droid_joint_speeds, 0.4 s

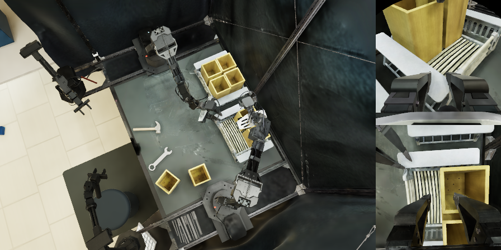R joints -45 4 8 16 63 -50, 265 -127 175, -1 38 -92, 100 0 -1, 38. L joints 5 21 24 111 36 -131, 175 -49 98, 61 -66 -44, -73 -68 0, 20. Camera -143 -323 1426, 10 22 -97, 91 -41 0

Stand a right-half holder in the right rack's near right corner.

[0.23, -0.34, 0.29, -0.25, 0.14, 0.35, 0.26, 0.00, 0.00, -0.01, -0.02, 0.01, 0.02, 0.64]
